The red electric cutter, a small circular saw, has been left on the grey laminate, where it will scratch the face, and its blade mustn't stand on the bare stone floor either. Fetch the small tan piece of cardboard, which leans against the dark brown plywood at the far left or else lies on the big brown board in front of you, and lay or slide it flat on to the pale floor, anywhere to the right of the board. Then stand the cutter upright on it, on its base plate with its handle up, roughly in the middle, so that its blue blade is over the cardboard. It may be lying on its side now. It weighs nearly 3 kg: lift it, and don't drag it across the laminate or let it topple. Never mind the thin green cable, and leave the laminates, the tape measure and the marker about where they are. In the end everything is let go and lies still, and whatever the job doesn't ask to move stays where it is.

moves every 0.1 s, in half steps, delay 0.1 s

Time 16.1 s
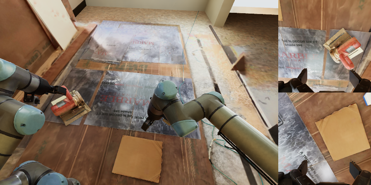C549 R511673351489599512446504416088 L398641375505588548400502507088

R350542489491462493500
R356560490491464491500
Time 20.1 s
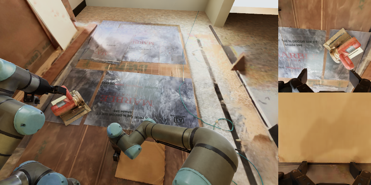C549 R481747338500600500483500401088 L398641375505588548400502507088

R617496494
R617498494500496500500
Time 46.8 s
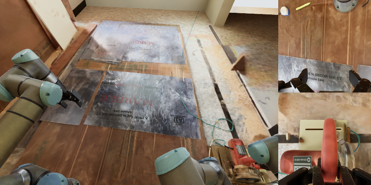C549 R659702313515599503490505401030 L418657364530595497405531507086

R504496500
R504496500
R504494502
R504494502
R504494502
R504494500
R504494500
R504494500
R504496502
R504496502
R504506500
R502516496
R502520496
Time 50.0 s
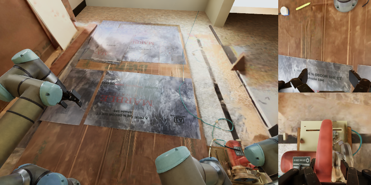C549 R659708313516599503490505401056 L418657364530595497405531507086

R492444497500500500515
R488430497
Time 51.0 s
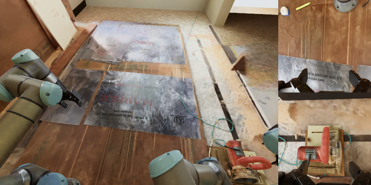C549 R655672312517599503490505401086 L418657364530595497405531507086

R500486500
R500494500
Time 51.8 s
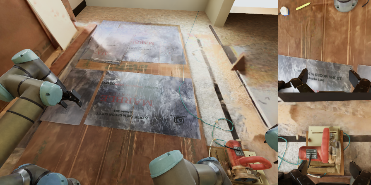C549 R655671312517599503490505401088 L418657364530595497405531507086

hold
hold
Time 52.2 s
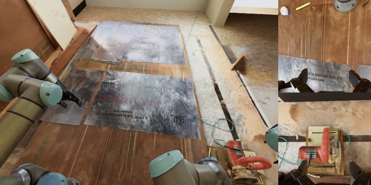C549 R655671312517599503490505401088 L418657364530595497405531507086

hold
hold
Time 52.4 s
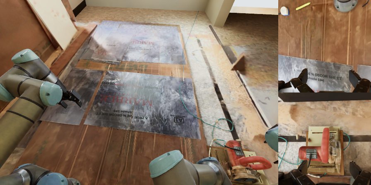C549 R655671312517599503490505401088 L418657364530595497405531507086

done
